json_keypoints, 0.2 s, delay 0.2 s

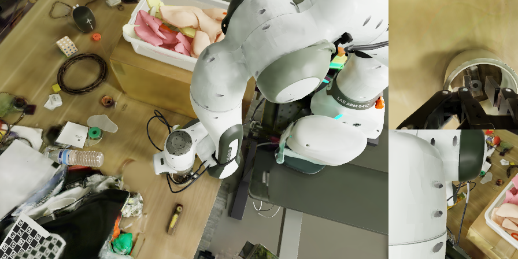R 413 297 31, 0 -1 -100, -97 25 -1, 24. Camera 293 519 1033, 12 -37 -92, -95 -31 0
{"arm": {"points": [412.3, 298.0, 150.9, 434.1, 291.5, 31.0, 391.4, 302.5, 30.8]}}

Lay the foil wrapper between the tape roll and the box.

{"arm": {"points": [417.7, 305.6, 193.6, 439.7, 298.8, 73.7, 396.5, 311.0, 73.4]}}
